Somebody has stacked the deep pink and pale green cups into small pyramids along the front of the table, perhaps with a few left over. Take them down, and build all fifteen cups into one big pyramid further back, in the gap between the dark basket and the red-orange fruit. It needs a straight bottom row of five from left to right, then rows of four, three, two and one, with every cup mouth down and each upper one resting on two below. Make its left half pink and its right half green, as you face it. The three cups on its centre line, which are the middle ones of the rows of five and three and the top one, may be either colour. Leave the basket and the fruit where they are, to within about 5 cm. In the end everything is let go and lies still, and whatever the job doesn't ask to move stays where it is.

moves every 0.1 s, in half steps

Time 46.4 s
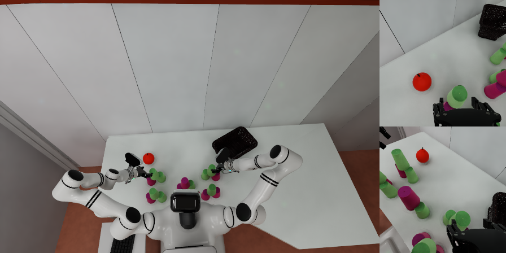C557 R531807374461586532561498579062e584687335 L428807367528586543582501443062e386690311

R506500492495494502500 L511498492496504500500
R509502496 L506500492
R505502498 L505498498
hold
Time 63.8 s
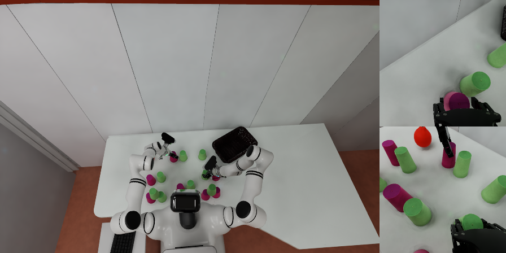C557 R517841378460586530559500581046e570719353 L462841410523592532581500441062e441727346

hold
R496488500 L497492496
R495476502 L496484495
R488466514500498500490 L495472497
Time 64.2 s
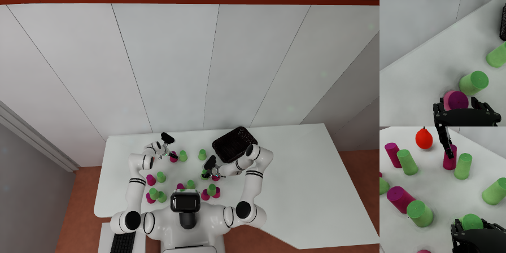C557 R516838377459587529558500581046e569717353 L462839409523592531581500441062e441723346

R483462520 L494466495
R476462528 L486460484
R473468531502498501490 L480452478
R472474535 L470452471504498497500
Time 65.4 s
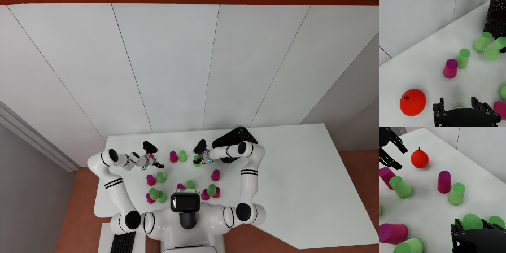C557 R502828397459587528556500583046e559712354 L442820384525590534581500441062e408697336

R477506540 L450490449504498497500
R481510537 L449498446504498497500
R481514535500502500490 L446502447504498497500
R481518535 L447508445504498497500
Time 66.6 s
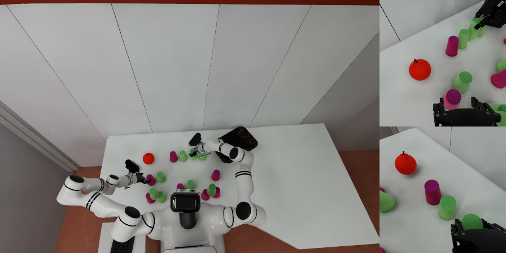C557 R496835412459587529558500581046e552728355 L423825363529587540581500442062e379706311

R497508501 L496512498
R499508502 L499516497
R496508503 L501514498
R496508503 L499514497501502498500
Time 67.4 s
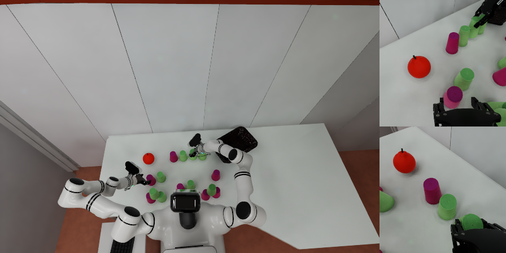C557 R495837413459587529558500581046e551731354 L422829363529587540581500441062e378711311

hold
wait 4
R500508500 L508524511
R502516501 L514546521
R501516498 L518552521
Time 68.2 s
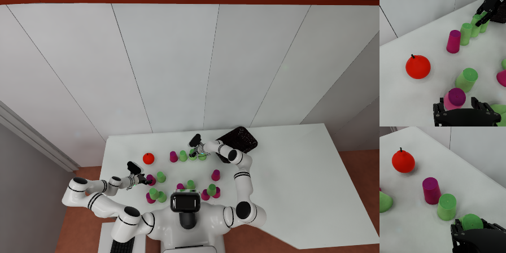C557 R495839413459586529558500581046e551733354 L424835366529587541581500441062e379717313

R501514498 L519546519
R500508500 L515534515
R501506498 L511524510
R499504497500502500518 L504512505500500500475
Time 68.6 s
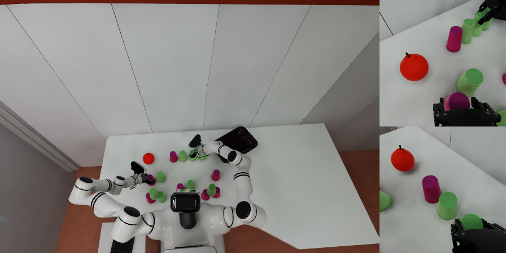C557 R495841413459586529559500581047e551734354 L426841368530587540581500441058e381723316

R500502500500502500518 L502502501500500500475
R500500500500500500514 L500500500500500500483
L500500500500500500491
L497500501500500500492
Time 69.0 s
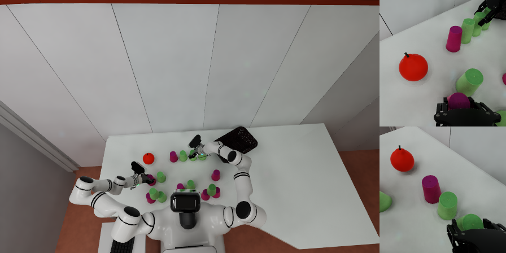C557 R495841413459586529559500581061e551734354 L426841368530587540581500441046e381723316

L497500501500500500492
hold
R503492499 L499486502
R504484497 L498472504
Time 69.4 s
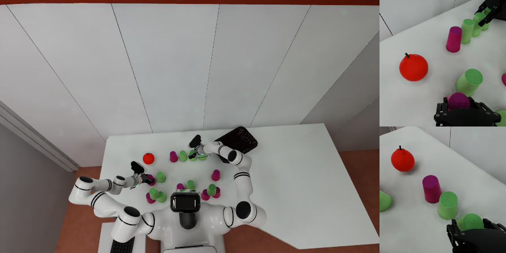C557 R495841412459587529559501581061e551734354 L426840368530587540581500441046e381723316

R508472497 L496458516
R513466498 L494452524
R523458491 L498456538
R529454484 L505464543
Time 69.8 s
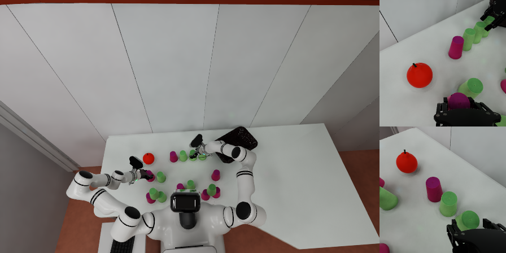C557 R497835410459587529559501581061e554726355 L426832372530587540581500441046e383714319

R539452477 L511472549
R544452476 L513478548
R551456472 L521484547
R552460471501500498500 L523490546
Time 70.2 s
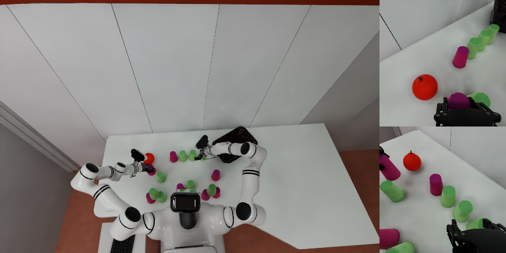C557 R507826402459587528559501581061e564713353 L428828383529587541581500442046e389709326

R554468465 L527494548
R553470463 L528496546
R554478461 L531498544
R556482462 L530500543
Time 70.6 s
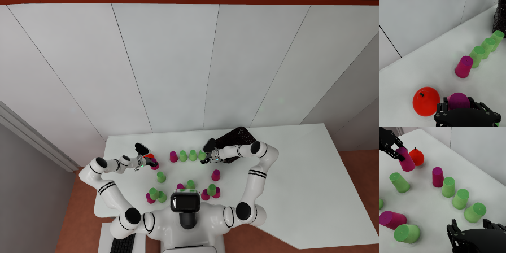C557 R516821393459587528558501581061e573705349 L433827392529587541581500442046e397709333

R558488458 L530504543
R559490456 L531506541
R557496455 L533508540
R557500455 L534510538
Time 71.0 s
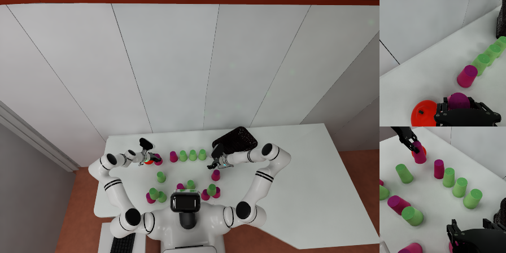C557 R526819385459587528558501581061e581701345 L437828400529587541581500442046e404711338

R558506454 L532516537
R552510457 L531518532
R534508475 L522512518
R525514479 L518514514
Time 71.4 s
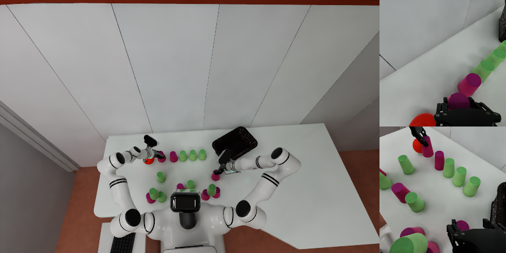C557 R536821377460587529559500581061e591702339 L442831407529586541581500441046e411716342

R522516480 L513516514
R525520475 L512518511
R518516482 L510516507
R510510489 L505510503
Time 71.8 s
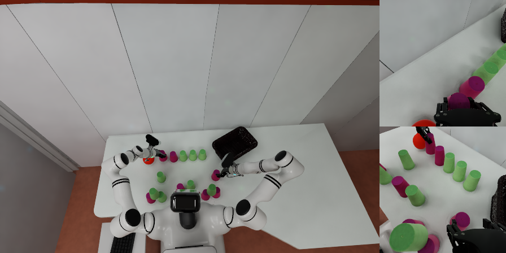C557 R539824374460587529559500581061e594705337 L444834409530586541581500441046e414719343

R503510495 L504508500
R501512498 L502510501
R502516496 L502512501
R501514498 L503510499
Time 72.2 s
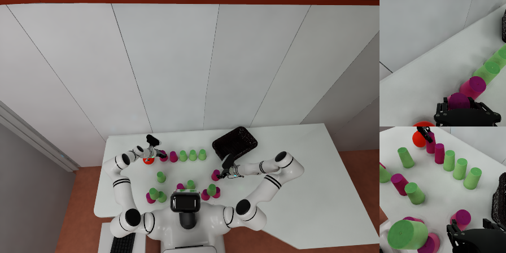C557 R540827373460587529559500581061e595707337 L445835410530586541581500441046e415721343

R499514497 L503510499
R499512497 L503510499
R499510497 L501508498
R500506500 L501504498
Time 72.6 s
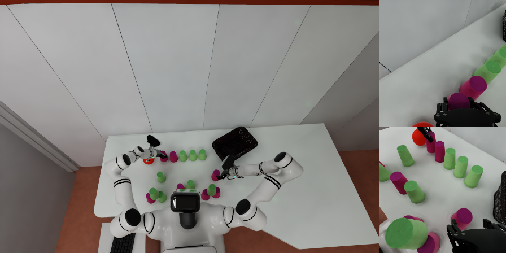C557 R540829372460587529559501581061e595709338 L445837410530586541581500441046e415723344

hold
hold
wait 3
R489522508 L500508500
R476546515 L500516500
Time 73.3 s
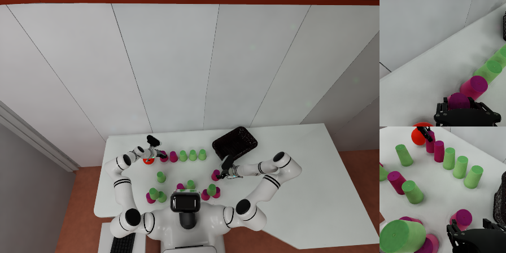C557 R540831374460587529559500581061e594711338 L445837410530586541581500441046e415723344

R472554510 L501518498
R474548507 L503514499
R484536505 L503508499
R487524502 L503506499
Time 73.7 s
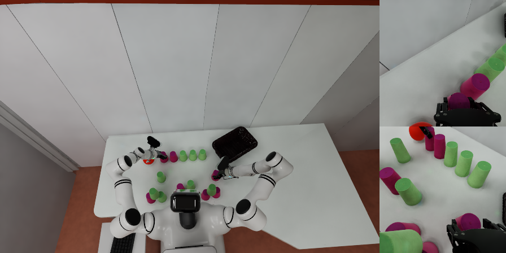C557 R535840376460587529558500581061e590719343 L445841410529587540581500441046e416726343

R493512501499500502475 L502502501500500500518
R497504501500502500475 L500500500500500500518
R502502496500500500483 L500500500500500500513
R502502496500500500491
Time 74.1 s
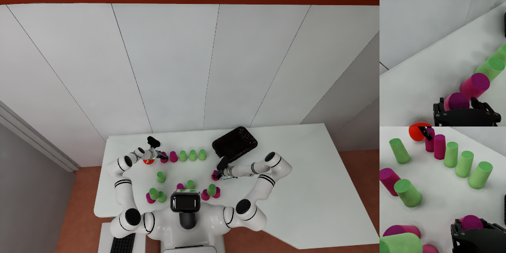C557 R534841377459586530558500581046e589721343 L445841409530587540581500441061e416727343

R504502497500500500492
R504502497498500499492
R504502497
R502482501 L500492500
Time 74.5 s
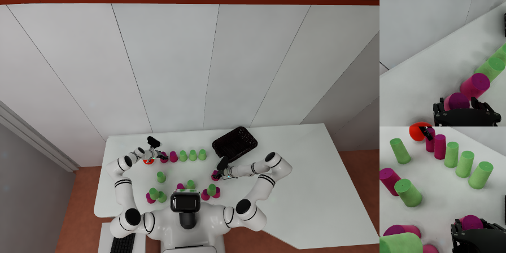C557 R534841377459586529558500581045e590721343 L445841410529587540581500441061e416727343

R498462504 L499484497
R482440522502496501490 L499472493
R473434531502494501490 L498468490
R478454525 L498476495
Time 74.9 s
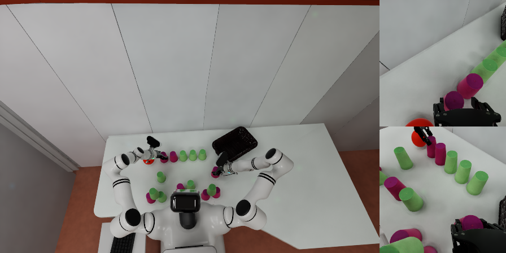C557 R533832379459587528557501582045e588712344 L445837407530587540581499441061e414721343

R470456527502494501490 L500470487501502503500
R460450529502494501490 L505460473
R449442546504494502490 L509452462499502502500
R447448540502494501490 L509452457
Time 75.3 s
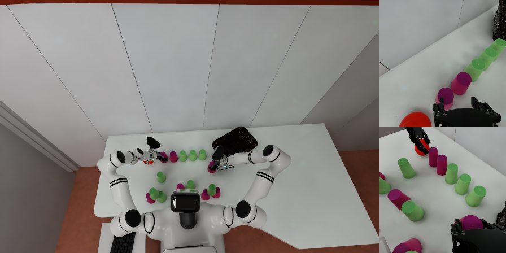C557 R525822385458587527554500584045e582705345 L447829400529587539580500440061e412711342

R443454540 L513456450499502502500
R438460537502494501490 L514458451498502504500
R434464535 L518464448
R430466534 L520468445499502502500
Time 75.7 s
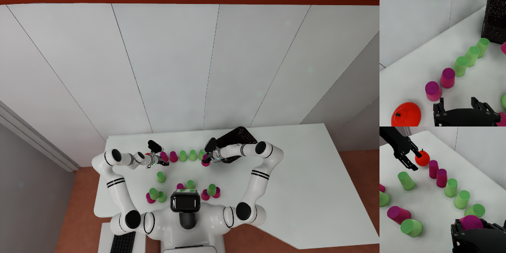C557 R515815393458587526553500585045e574701348 L451822389528589537579500439061e412701339

R430470531 L522474441497504501500
R430474531 L525478443498504504500
R427478527 L526484441498504504500
R425482526 L528488438499504502500
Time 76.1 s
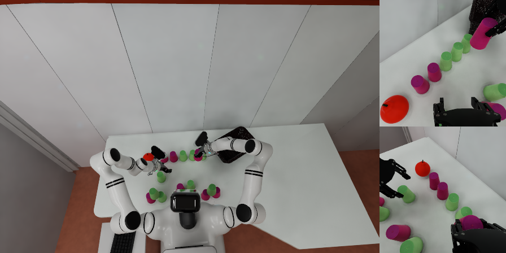C557 R504810399458587527553500585045e564700350 L455818378528590534577500436061e412695338

R426486525499500502490 L529492441497504501500
R424488524 L532496440496506503500
R422494520500500500490 L535502442498506504500
R420498519500502500490 L537508438497506501500
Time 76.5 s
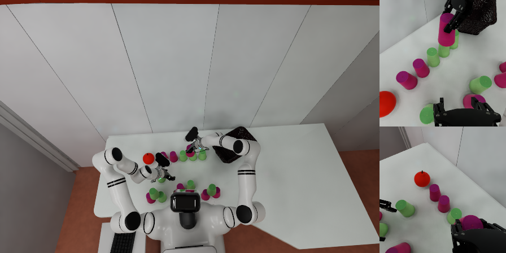C557 R490808406458587528555500584045e553702352 L462818365528591532574501433061e415694338

R420506515500502500490 L536516440497506501500
R427510514500502500490 L531522446496506503500
R451510504e465528502 L522516462
R461512502497502501490e474528502 L518518474
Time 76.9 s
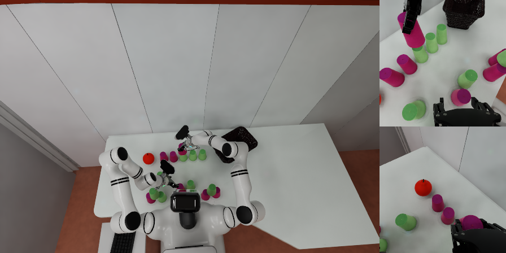C557 R478809409459586529557500582045e541707353 L468821355528591529572500430061e419699341

R468518506 L518520478500502500500
R463518501 L518524471497504501500
R468516497500502500490 L514518478
R479510496 L509512487
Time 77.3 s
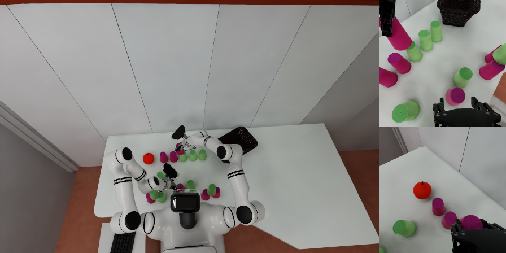C557 R472812411460587529559500581045e536713352 L471825351528592528570500429061e422705344

R484508496 L505512491497502501500
R488508501 L505514496
R488512501 L503514495
R491514500 L503514495
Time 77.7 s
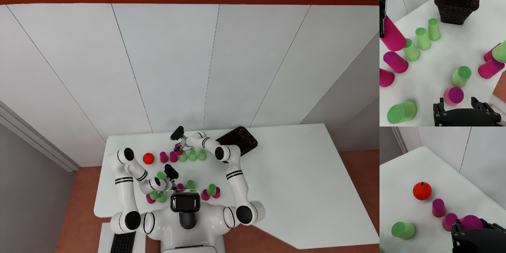C557 R471814411460587530559499581045e534714352 L472827350528592527570500428061e423707344

R490514497 L505514496
R491512495 L505514496
R491508495 L502510496
R493504496 L501504498
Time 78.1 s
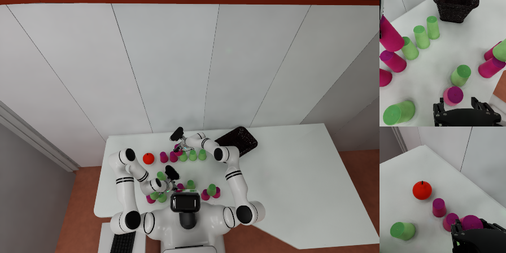C557 R470816411460587530559499581045e533717352 L473829350528592527570500428061e423710345

R493502496
R495500497
R495500497
R495498497
R495500497
R496500498
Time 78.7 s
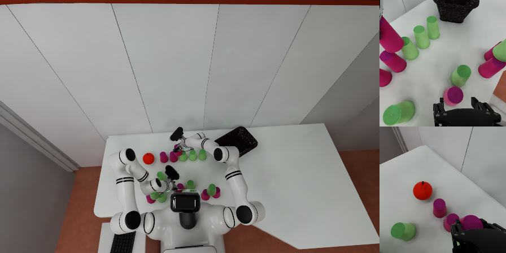C557 R469816411460587530558500581045e533717352 L473829350528592527570500428061e424710345

hold
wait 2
R500508500 L508524506
R500516500 L516546513
R498516499 L517552511
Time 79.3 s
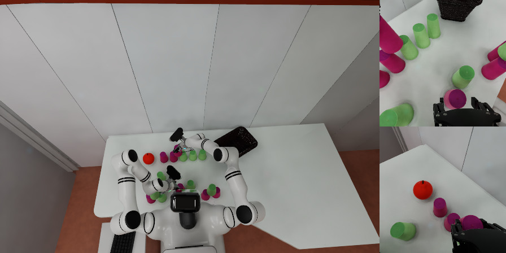C557 R469818411460587529558500581045e533719352 L475835352528592528570500429061e425715346

R497512501 L514548507
R499508502 L511536506
R501508498 L505524503
R500504500500500500518 L502512501500502500475
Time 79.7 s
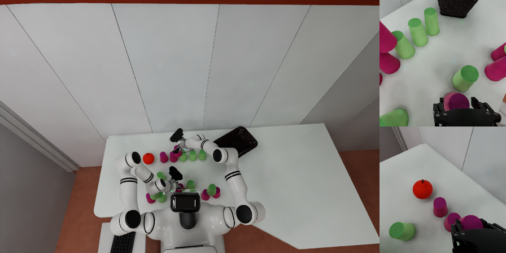C557 R469820411460587529558500581046e532720352 L477841353528592527570500429058e427721346

R500502500500500500518 L500504500500502500475
R502500501500500500514 L498502499500502500483
L498502499500502500492
L497502501500500500492
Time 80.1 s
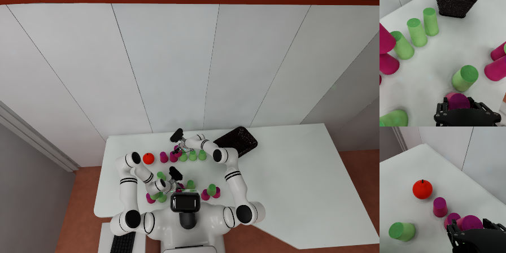C557 R469820411459587529558500581061e533720352 L477841353529592527569500428045e427721346

L497502501499500502492
hold
R503492499 L495486502
R504484497 L492470503
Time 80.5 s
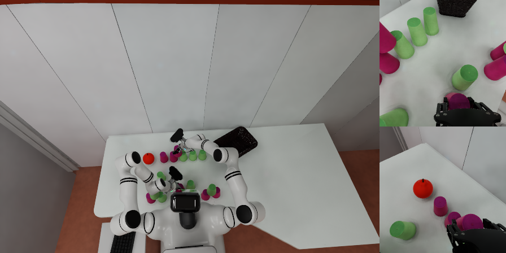C557 R469820411460587529558500581061e533720352 L477841353528592527570499428045e427720346

R508474497 L486452513
R514470498502498501500 L480442521
R524466492502496501500 L473438531
R531462489503496504500 L468440535
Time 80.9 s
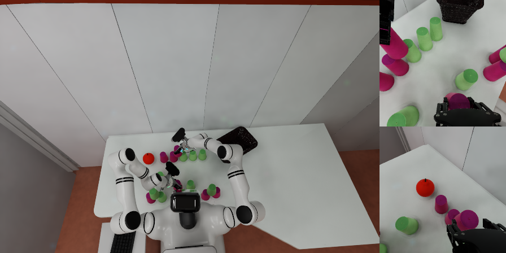C557 R473814408458587528556501583061e538712353 L472829356528592526569499428045e423707344

R542464479504494502500 L468444540
R551464475504492502500 L468448540
R553470467504492502500 L471452543
R554476465503494504500 L471454546
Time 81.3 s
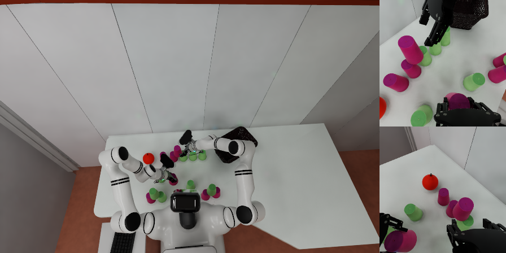C557 R482809400456586526551500586061e549702352 L465820363528592526569499428045e421694340

R552486457502494501500 L472456549
R548490455500494500500 L474460550
R542496450501494498500 L477462553
R540500449501496498500 L477464556
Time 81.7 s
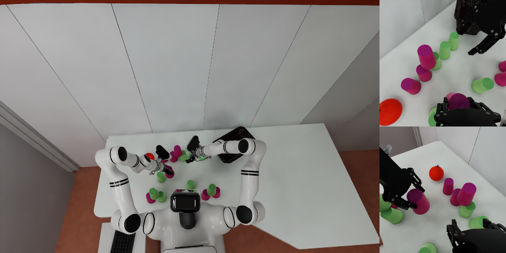C557 R492808389455586524547500588061e557696350 L460812373528592526570500428045e422687336

R531504442499496497500 L480468560
R526506441499496497500 L482472560
R521514439499496497500 L484480561
R515518440498498495500 L485484562
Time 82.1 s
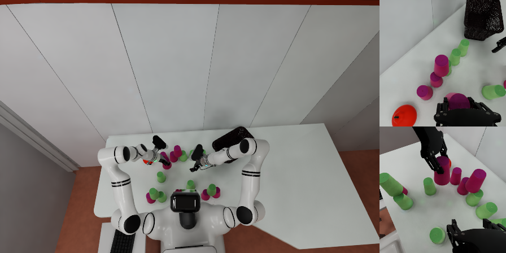C557 R498811376457588521545500589061e556691348 L455808386528592527570500428045e426686337

R507522438498498495500 L489492564
R501526437498498495500 L492498566
R499536436497498494500 L493508564
R494536443497498494500 L494514558
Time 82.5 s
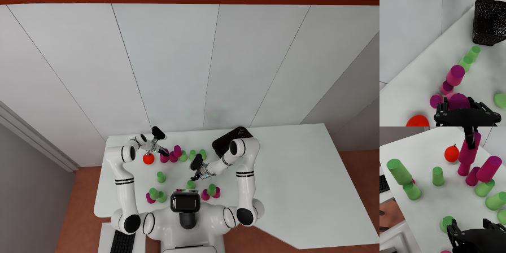C557 R499816366460589520544500590061e547690347 L454807399528592528570500428045e429691340

R496526464497500494500 L498512533
R494526477 L500518525
R494528481499500497500 L502520526
R496530478497500496500 L500520525
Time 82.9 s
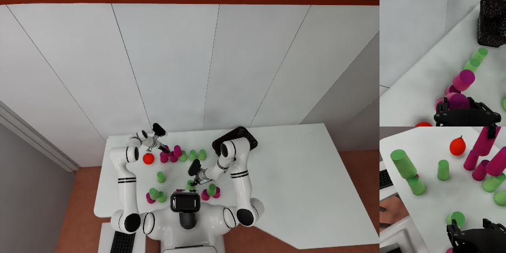C557 R498822359462591518544500590061e538694347 L453810406528592527570500428045e431698343

R496524482e458516494 L501518519
R497514492499500497500e467508494 L501510512
R496512495 L500512504
R496514500 L503512504
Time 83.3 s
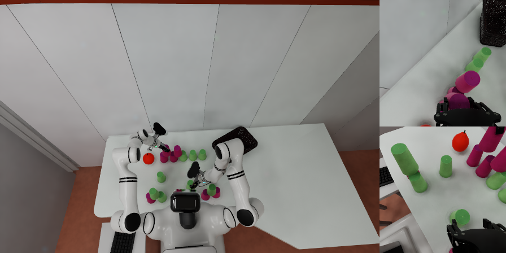C557 R497826357464592517544501590061e533696347 L453813409528592527570500428045e431703345

R498516499 L503512504
R498514499 L504510505
R499514502 L503510504
R497514501501500498500 L503512504
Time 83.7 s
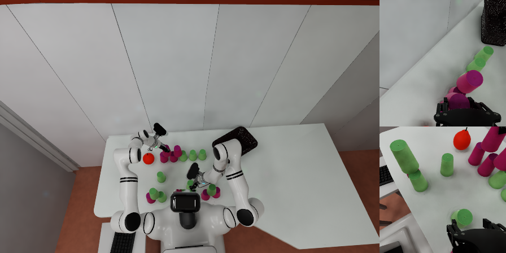C557 R496828356464592517544501590061e531699347 L453816410528592527570500428045e431706345

R499510502 L503508504
R499504502 L504504500
R500502504 L504500500
hold
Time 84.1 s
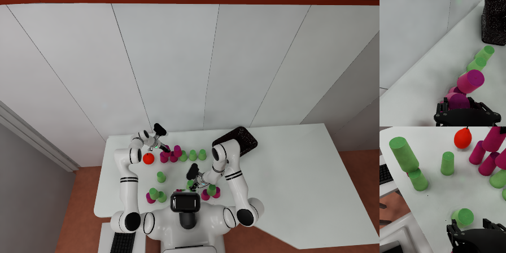C557 R496829356464592517543500590061e530700347 L453817410528592527569500428045e431707346

hold
hold
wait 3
R491522504 L502506501
R482546509 L502514501
